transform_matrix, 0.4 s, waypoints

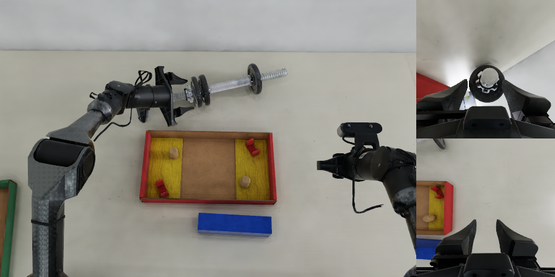R 305 -324 136, 34 1 -94, 1 -100 -1, 41. L 538 65 57, 40 -71 -58, 91 26 32, 74. Camera 11 0 909, 42 0 -91, 2 -100 1
right matrix: 0.942 0.012 0.337 0.305 0.007 -1.000 0.015 -0.324 0.337 -0.011 -0.941 0.136; gripper: 0.041
left matrix: 0.076 0.912 0.403 0.538 0.658 0.257 -0.707 0.065 -0.749 0.319 -0.581 0.057; gripper: 0.074

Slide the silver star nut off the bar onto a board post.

right gripper: 0.042
left matrix: 0.072 0.907 0.415 0.547 0.663 0.268 -0.699 0.057 -0.745 0.326 -0.582 0.049; gripper: 0.034
